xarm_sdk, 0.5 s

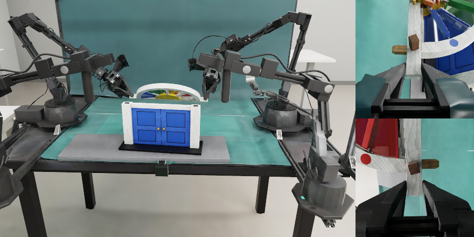R -45 -152 123, -60 28 -75, 78 0 -62, 19. L -40 150 130, -36 -81 -46, -77 -1 63, 19. Camera -1175 -92 477, 93 4 -36, 5 -100 0
right.set_servo_cartesian([-45.3, -152.1, 123.0, -140.3, -12.8, 79.6])
right.set_gripper_position(245)
left.set_servo_cartesian([-39.9, 150.1, 129.8, 126.0, -38.4, -48.5])
left.set_gripper_position(244)

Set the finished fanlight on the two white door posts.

right.set_servo_cartesian([-121.4, -148.7, 177.3, -115.2, -7.8, 73.5])
right.set_gripper_position(80)
left.set_servo_cartesian([-104.6, 150.2, 182.2, 106.4, -21.3, -40.3])
left.set_gripper_position(73)
